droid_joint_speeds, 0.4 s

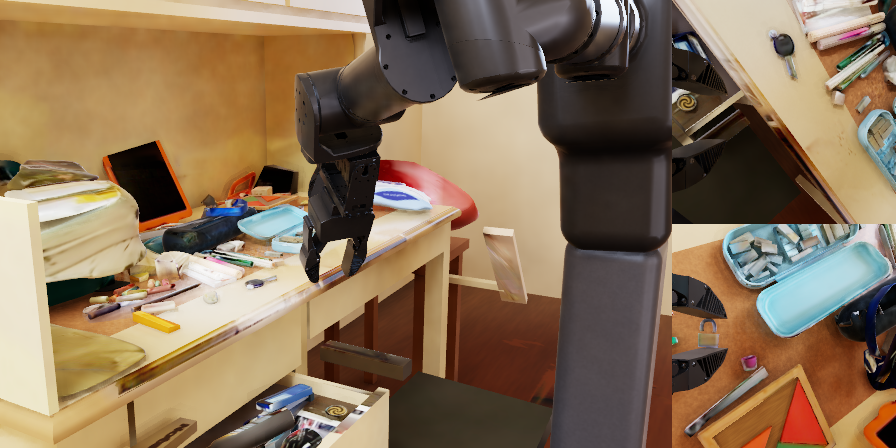R joints 77 -154 -49 -57 -77 23 43, 632 -190 231, 19 40 -90, 90 -44 0, 30. L joints -90 90 -104 -133 85 47 5, 351 258 216, 34 -37 -86, -64 -76 7, 47. Camera -146 1137 528, 47 -85 -23, -88 -48 0

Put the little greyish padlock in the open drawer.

[-0.01, 0.00, 0.00, -0.01, 0.00, 0.00, 0.00, 1.00, 0.00, 0.00, 0.00, 0.00, 0.00, 0.00, 0.00, 0.50]
